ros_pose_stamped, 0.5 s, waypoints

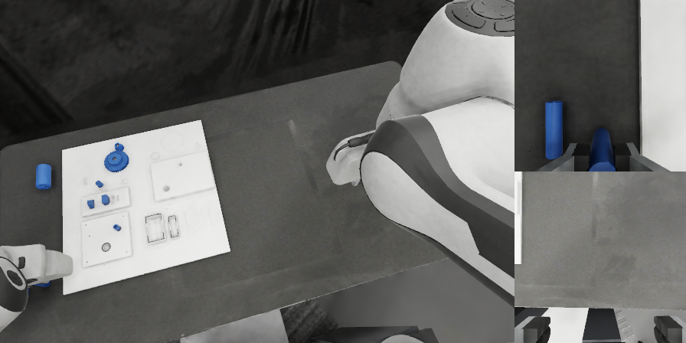R 325 -249 316, -4 -1 -100, -1 -100 1, 77. L 402 444 42, 0 0 -100, -5 -100 0, 15. Camera 167 8 790, 41 -12 -90, -30 -95 -1
right_pose: {position: {x: 0.3252, y: -0.2490, z: 0.3160}, orientation: {x: 1.000, y: -0.003, z: -0.019, w: 0.005}}
right_gripper: {position: 0.0774}
left_pose: {position: {x: 0.4019, y: 0.4442, z: 0.0415}, orientation: {x: 1.000, y: -0.026, z: 0.002, w: 0.001}}
left_gripper: {position: 0.0154}

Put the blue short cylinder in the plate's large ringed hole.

right_gripper: {position: 0.0777}
left_pose: {position: {x: 0.4059, y: 0.4201, z: 0.0761}, orientation: {x: 1.000, y: -0.026, z: 0.002, w: 0.001}}
left_gripper: {position: 0.0098}
